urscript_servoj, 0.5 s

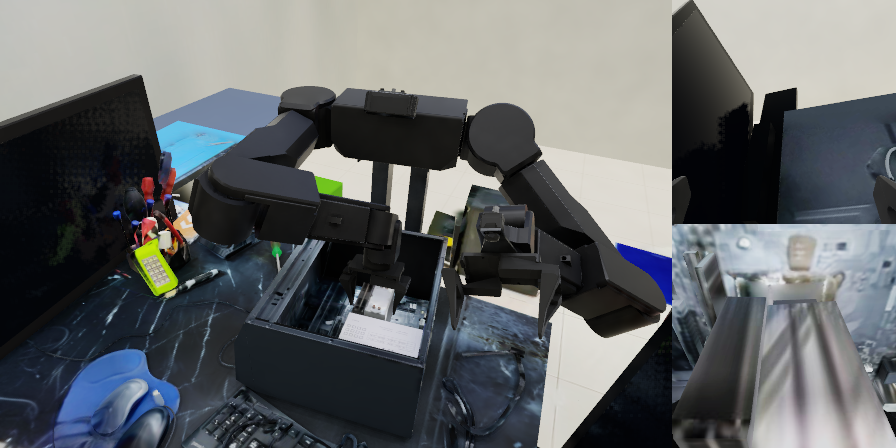R joints -90 -1 113 -119 -49 51 69, 336 17 114, 23 2 -97, 2 100 2, 87. L joints 39 -43 -38 136 11 36 -81, 539 217 333, 96 -2 -28, -10 -95 -29, 99. Torso joints 40. Base. Camera 958 141 744, -78 -26 -56, -31 95 0
servoj([-1.5657, -0.0150, 1.9701, -2.0831, -0.8608, 0.8928, 1.2043]) # right
rq_move(34) # right
servoj([0.6865, -0.7520, -0.6685, 2.3727, 0.2002, 0.6218, -1.4081]) # left
rq_move(1) # left
set_torso([0.040])
set_base([0.000, 0.000, 0.0000])

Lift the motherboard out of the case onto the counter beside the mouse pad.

servoj([-1.5615, -0.0181, 1.9710, -2.0806, -0.8601, 0.8819, 1.2025]) # right
rq_move(175) # right
rq_move(2) # left
set_base([0.000, 0.000, -0.0001])
